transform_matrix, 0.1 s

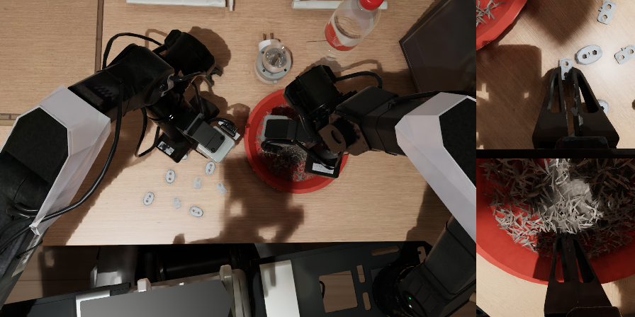R 232 -227 21, 0 0 -100, 95 -32 0, 1. L 254 -51 16, -42 -41 -81, -69 72 0, 8. Camera 149 -19 850, 10 -9 -99, -14 -99 8
right matrix: 0.325 0.946 -0.003 0.232 0.946 -0.325 0.002 -0.227 0.001 -0.004 -1.000 0.021; gripper: 0.001
left matrix: -0.583 -0.695 -0.421 0.254 -0.564 0.719 -0.406 -0.051 0.585 0.001 -0.811 0.016; gripper: 0.008

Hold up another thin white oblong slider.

right matrix: 0.325 0.946 -0.004 0.232 0.946 -0.325 0.002 -0.227 0.001 -0.005 -1.000 0.021; gripper: 0.000
left matrix: -0.587 -0.693 -0.418 0.255 -0.555 0.721 -0.415 -0.051 0.589 -0.012 -0.808 0.020; gripper: 0.003
